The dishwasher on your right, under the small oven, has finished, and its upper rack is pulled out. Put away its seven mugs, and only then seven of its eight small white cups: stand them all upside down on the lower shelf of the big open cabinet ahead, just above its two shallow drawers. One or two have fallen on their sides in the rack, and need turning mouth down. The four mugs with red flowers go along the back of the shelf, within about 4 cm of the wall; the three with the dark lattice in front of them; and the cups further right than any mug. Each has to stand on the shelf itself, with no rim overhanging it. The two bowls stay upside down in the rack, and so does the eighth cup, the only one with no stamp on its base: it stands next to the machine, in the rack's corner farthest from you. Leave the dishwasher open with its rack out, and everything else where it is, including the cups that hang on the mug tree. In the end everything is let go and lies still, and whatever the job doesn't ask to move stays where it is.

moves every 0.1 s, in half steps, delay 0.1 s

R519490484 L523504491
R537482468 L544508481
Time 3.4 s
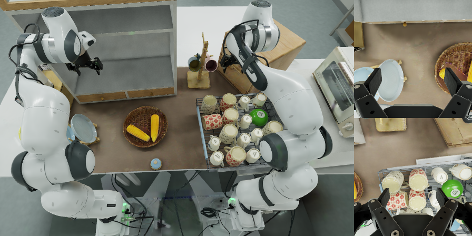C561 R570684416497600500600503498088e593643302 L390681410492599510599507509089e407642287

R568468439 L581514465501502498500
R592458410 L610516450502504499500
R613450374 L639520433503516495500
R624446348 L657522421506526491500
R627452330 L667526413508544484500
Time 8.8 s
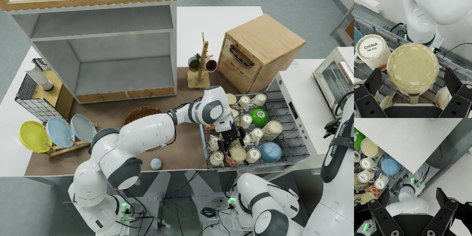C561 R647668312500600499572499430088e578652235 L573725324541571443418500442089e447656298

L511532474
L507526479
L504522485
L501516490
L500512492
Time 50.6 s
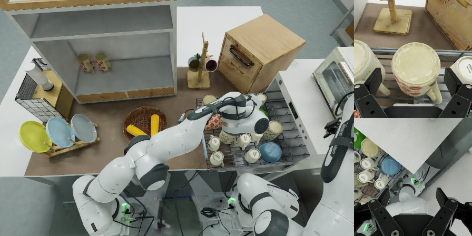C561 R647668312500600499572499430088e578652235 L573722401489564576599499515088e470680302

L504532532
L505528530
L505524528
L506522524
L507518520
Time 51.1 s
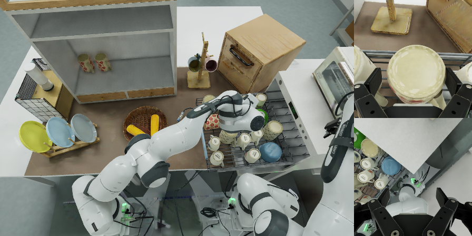C561 R647668312500600499572499430088e578652235 L572727406489564576599500514088e470682304

L509514515
L508510508
L509506506
L509504506
L509504504
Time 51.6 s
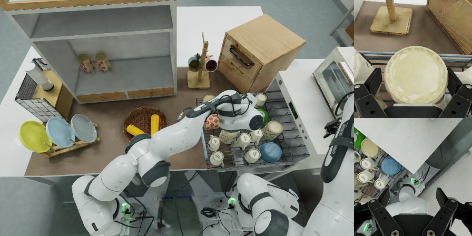C561 R647668312500600499572499430088e578652235 L572729407489564576599500514088e470684305

L508504502
L506502500
L502500499
hold
L499498498
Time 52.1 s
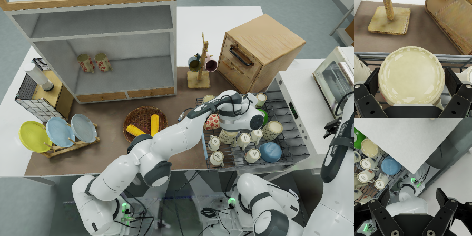C561 R647668312500600499572499430088e578652235 L573729408490564576599499514088e471686305

L497498497
L496498499
L494500498
L494500498
L494500498
L494500498
L494500498499498502460
L496500499499498502460
L498498499499498502460
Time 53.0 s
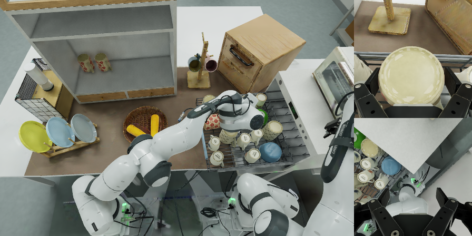C561 R647668312500600499572499430088e578652235 L573729408489564576599500514084e471686305

L501498498500500500460
L500498500500500500460
L500498500500500500460
L500498500
hold
L500500500
hold
L500490500
L500480500
L502466501
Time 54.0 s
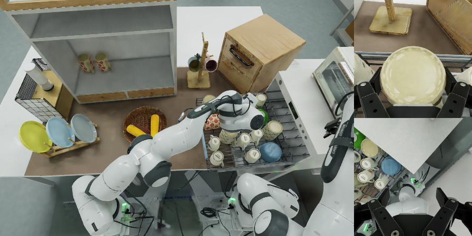C561 R647668312500600499572499430088e578652235 L572729408488564576599500515080e471686305

L504454501
L504444501
L506440500
L506456500
L506472500
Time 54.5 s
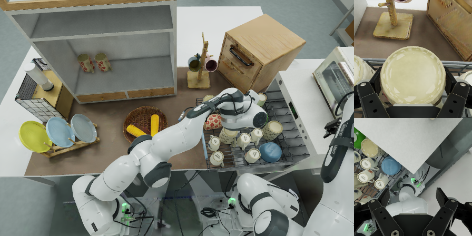C561 R647668312500600499572499430088e578652235 L572722408488563576599501515080e472686304

L506488502
L506496502
L506498502
L506496502
L506494502
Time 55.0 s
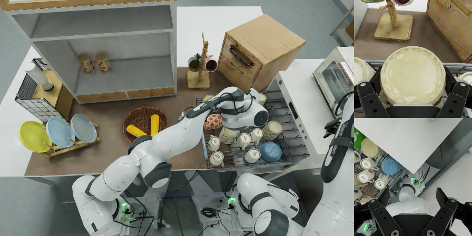C561 R647668312500600499572499430088e578652235 L572720408488564576599501515080e472687304

L506494502
L504496501
hold
hold
hold
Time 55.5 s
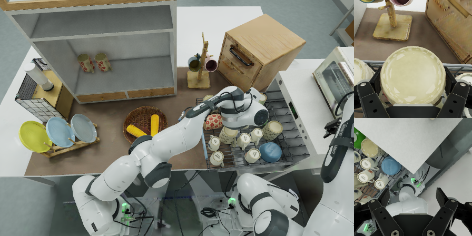C561 R647668312500600499572499430088e578652235 L572719408489564576599500515080e472687304

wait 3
L499490502
L499482502
L499462502
L498446501
L485430502
L475420502
L455424507
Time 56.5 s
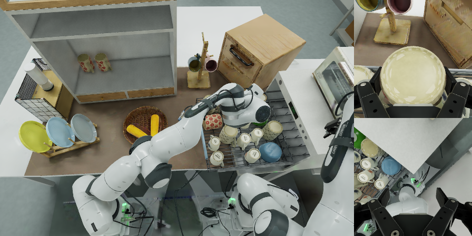C561 R647668312500600499572499430088e578652235 L572711408490564576599499514080e472687304

L436428508
L399434513
L368440515
L331450516
L302460513
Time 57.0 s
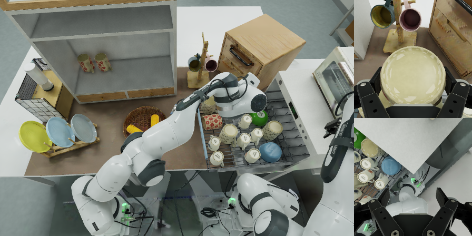C561 R647668312500600499572499430088e578652235 L562697413489563577599499515080e464676304

L279476507
L265504497495500505490
L261536488494500507490
L262552486494500509490
L268552485495500505490
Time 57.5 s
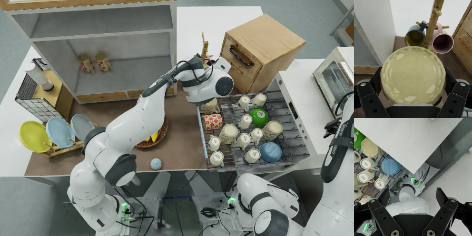C561 R647668312500600499572499430088e578652235 L527686423489563577599498516080e441653298

L272544486
L277544485496500501490
L282548487496498499490
L290556489
L297564493496498499490
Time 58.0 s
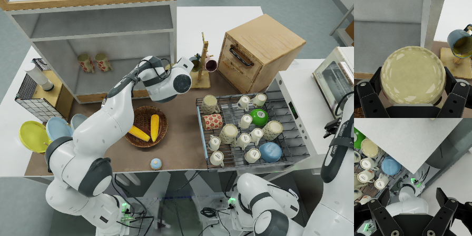C561 R647668312500600499572499430088e578652235 L488692429486563576598501518080e423644287

L304570499496498499490
L310572506496498499490
L317574519499498498490
L323574528
L333572547
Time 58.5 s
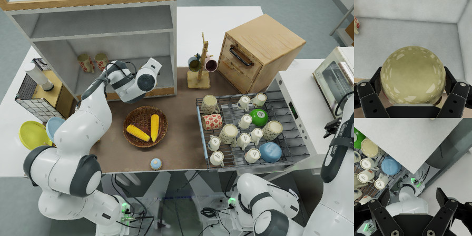C561 R647668312500600499572499430088e578652235 L451703436483565574598501522080e415642284

L344570567
L360568592
L373566614
L391556639
L401550658
